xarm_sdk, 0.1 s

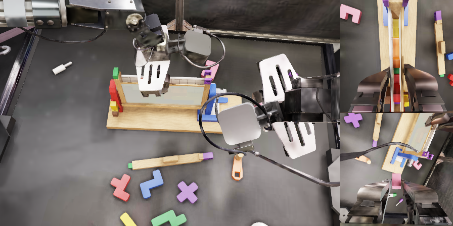R 80 -169 220, 36 22 -91, 81 42 42, 15. L 165 16 133, 0 -16 -99, -100 -5 1, 19. Camera -168 -42 699, 42 5 -90, 11 -99 -1
right.set_servo_cartesian([80.4, -169.2, 220.3, 155.2, -1.8, 118.3])
right.set_gripper_position(182)
left.set_servo_cartesian([165.2, 16.0, 132.6, 179.4, -9.2, -87.3])
left.set_gripper_position(223)

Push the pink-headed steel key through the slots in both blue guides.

right.set_servo_cartesian([69.8, -162.1, 202.2, 152.6, 5.3, 128.7])
right.set_gripper_position(0)
left.set_servo_cartesian([164.8, 20.2, 122.6, 179.0, -7.7, -87.1])
left.set_gripper_position(0)
